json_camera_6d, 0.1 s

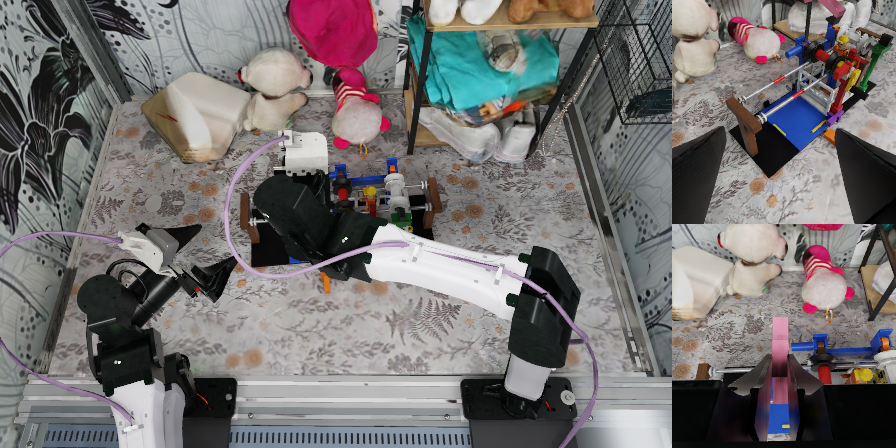R -50 -91 817, -6 -76 64, 100 -6 2, 12. L -205 33 822, 62 -70 35, 78 54 -32, 89. Camera 963, -3 -49 -87
{"right": {"position": [-0.050, -0.091, 0.817], "rotation": [-0.021, -0.642, -0.767, 0.998, -0.056, 0.019], "gripper": 0.012}, "left": {"position": [-0.205, 0.033, 0.822], "rotation": [-0.039, -0.469, -0.882, 0.782, 0.535, -0.319], "gripper": 0.089}}

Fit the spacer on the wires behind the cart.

{"right": {"position": [-0.086, -0.056, 0.857], "rotation": [0.040, -0.599, -0.800, 0.995, -0.045, 0.084], "gripper": 0.000}, "left": {"position": [-0.205, 0.033, 0.822], "rotation": [-0.039, -0.469, -0.882, 0.782, 0.535, -0.319], "gripper": 0.090}}
